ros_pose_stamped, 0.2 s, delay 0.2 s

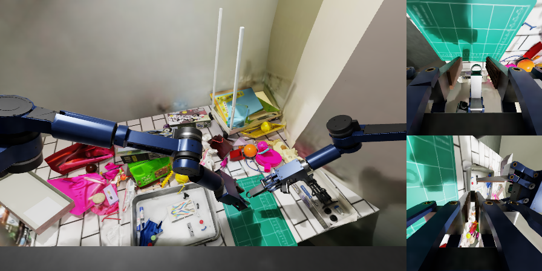R 321 -184 149, -21 79 -58, -14 56 82, 8. L 305 -143 141, 14 -55 -82, 97 26 -1, 40. Base. Camera 22 -1 794, 66 0 -75, 0 -100 0
right_pose: {position: {x: 0.3209, y: -0.1839, z: 0.1487}, orientation: {x: 0.112, y: -0.881, z: -0.456, w: 0.060}}
right_gripper: {position: 0.0077}
left_pose: {position: {x: 0.3055, y: -0.1430, z: 0.1414}, orientation: {x: 0.581, y: 0.757, z: -0.184, w: 0.235}}
left_gripper: {position: 0.0405}
base: {forward: 0.0000, left: 0.0000, turn_left: 0.000}

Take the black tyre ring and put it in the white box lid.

right_pose: {position: {x: 0.3177, y: -0.2525, z: 0.1501}, orientation: {x: 0.124, y: -0.914, z: -0.383, w: 0.054}}
right_gripper: {position: 0.0000}
left_pose: {position: {x: 0.2898, y: -0.0854, z: 0.1531}, orientation: {x: 0.582, y: 0.756, z: -0.184, w: 0.237}}
left_gripper: {position: 0.0644}
